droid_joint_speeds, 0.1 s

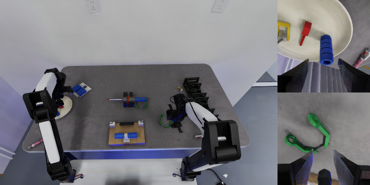R joints 6 84 50 -46 -11 81, 268 -245 59, 13 21 -97, -96 -23 -18, 34. L joints 14 133 119 -85 -28 67, 384 482 89, -27 42 -87, -83 -56 -1, 53. Camera -126 -53 815, 64 -1 -76, -1 -100 0

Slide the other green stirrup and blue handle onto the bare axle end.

[-0.03, 0.08, 0.06, -0.12, 0.00, 0.19, 0.62, 0.00, 0.00, 0.01, 0.00, 0.00, 0.00, 0.39]
